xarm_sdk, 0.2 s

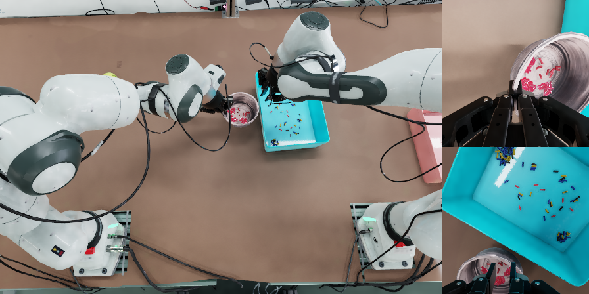R 439 -103 188, -3 18 -98, -83 -56 -8, 22. L 418 47 113, 2 -35 -94, 6 -93 35, 6. Camera -20 55 1069, 30 1 -96, -3 -100 -2
right.set_servo_cartesian([438.6, -103.2, 188.1, -175.3, 9.7, -55.3])
right.set_gripper_position(212)
left.set_servo_cartesian([417.8, 46.8, 112.7, 159.4, 0.1, 3.8])
left.set_gripper_position(56)

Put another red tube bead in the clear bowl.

right.set_servo_cartesian([456.7, -145.5, 147.7, -179.7, 1.0, -55.2])
right.set_gripper_position(211)
left.set_servo_cartesian([417.7, 46.9, 112.7, 159.4, 0.1, 3.8])
left.set_gripper_position(2)
